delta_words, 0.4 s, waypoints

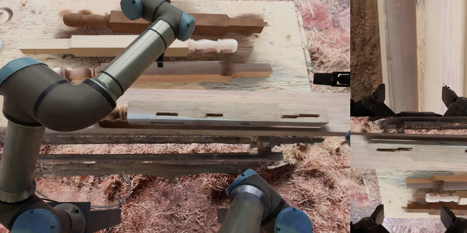R 416 582 314, 0 87 49, -100 0 0, 87. L -47 881 553, 0 92 -40, -3 -40 -92, 88. Camera 1008, 1 94 33, 100 -1 0

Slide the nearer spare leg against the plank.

L right 5 down 5 away 2 tipnear 1 ccw 1
